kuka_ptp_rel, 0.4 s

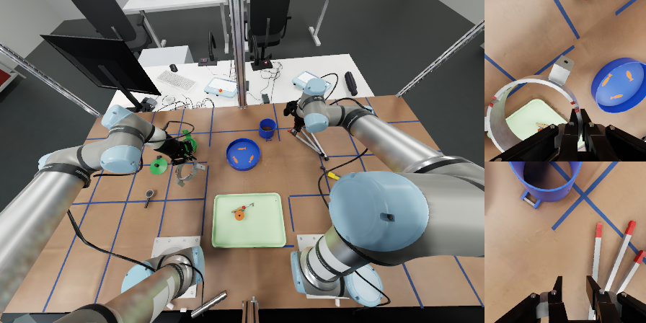R joints 85 -65 90 -120 -93 -49, 660 -314 134, 5 -8 -100, 69 -72 9, 33. L joints -77 -87 -110 -80 68 -40, 464 239 240, -1 -38 -92, 81 -54 21, 6. Camera 182 -19 813, 41 4 -91, -2 -100 -5

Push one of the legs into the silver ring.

R: PTP_REL {A1 -1.39, A2 5.42, A3 -3.22, A4 -1.65, A5 -2.08, A6 1.10}
R: GRIP(32.0)
L: PTP_REL {A1 -1.52, A2 -0.23, A3 10.59, A4 -12.37, A5 -12.31, A6 -0.39}
L: GRIP(0.0)
